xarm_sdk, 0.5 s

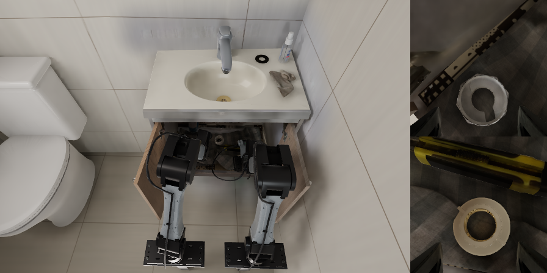R 403 -129 354, 55 11 -83, 18 -98 -1, 61. L 424 142 365, 42 47 -78, 72 -69 -2, 64. Camera -114 13 1293, 57 3 -82, 3 -100 -2
right.set_servo_cartesian([402.6, -129.4, 354.5, -179.3, -34.3, 10.0])
right.set_gripper_position(530)
left.set_servo_cartesian([423.6, 142.0, 364.6, -178.3, -39.0, 45.0])
left.set_gripper_position(550)

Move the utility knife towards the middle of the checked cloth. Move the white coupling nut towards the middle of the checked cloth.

right.set_servo_cartesian([425.2, -127.7, 346.8, -179.5, -35.4, 10.2])
right.set_gripper_position(536)
left.set_servo_cartesian([435.9, 150.1, 351.3, -178.8, -39.0, 44.4])
left.set_gripper_position(552)
